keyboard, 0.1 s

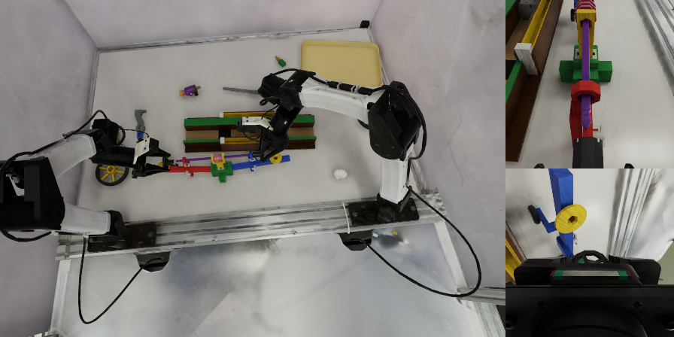R 19 767 341, -45 73 -52, 6 -56 -83, 45. L -273 780 317, 87 49 3, 6 -4 -100, 46. Camera 885, -1 93 36, 100 2 0

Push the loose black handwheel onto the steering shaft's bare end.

R> x45 L> x11
